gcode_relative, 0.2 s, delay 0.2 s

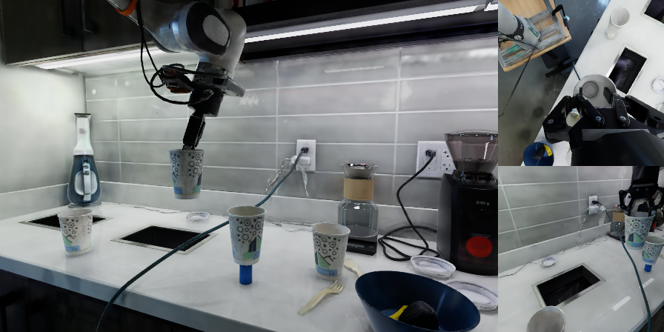R 476 239 279, -32 10 -94, 42 90 -4, 50. Camera 254 -402 327, 52 85 -10, 85 -53 0

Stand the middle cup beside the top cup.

G91 G1 X-36.4 Y42.1 Z-14.4 A0.1 B0.1 C-0.2 S49.9
